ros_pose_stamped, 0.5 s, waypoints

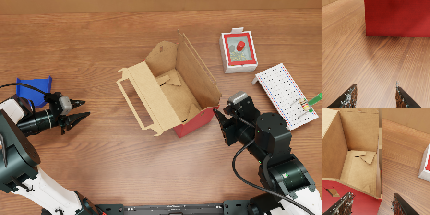R 269 -139 208, 79 40 -47, 48 -88 6, 36. L 320 272 98, 39 -85 -35, -91 -42 1, 39. Camera 29 36 910, 33 -1 -94, -3 -100 0
right_pose: {position: {x: 0.2689, y: -0.1392, z: 0.2080}, orientation: {x: -0.827, y: -0.227, z: -0.504, w: 0.104}}
right_gripper: {position: 0.0360}
left_pose: {position: {x: 0.3198, y: 0.2715, z: 0.0980}, orientation: {x: 0.694, y: -0.439, z: 0.480, w: 0.310}}
left_gripper: {position: 0.0394}

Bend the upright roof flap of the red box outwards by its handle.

right_pose: {position: {x: 0.2700, y: -0.1380, z: 0.2177}, orientation: {x: -0.820, y: -0.226, z: -0.515, w: 0.108}}
right_gripper: {position: 0.0363}
left_pose: {position: {x: 0.3199, y: 0.2715, z: 0.0979}, orientation: {x: 0.694, y: -0.439, z: 0.480, w: 0.310}}
left_gripper: {position: 0.0398}
